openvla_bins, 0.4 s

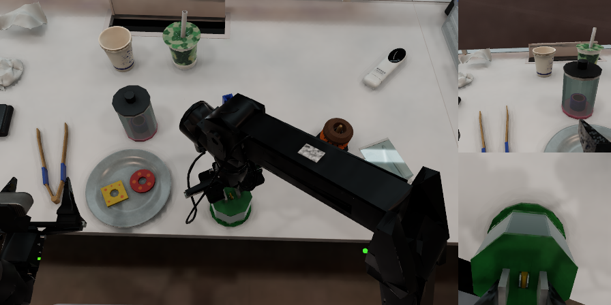R 4 77 698, -1 47 88, 92 -34 20, 32. L -321 55 615, -1 -86 51, 100 0 3, 88. Camera 737, 2 -47 -88

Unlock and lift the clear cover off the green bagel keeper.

128 127 126 128 128 128 63 128 128 128 128 128 128 255
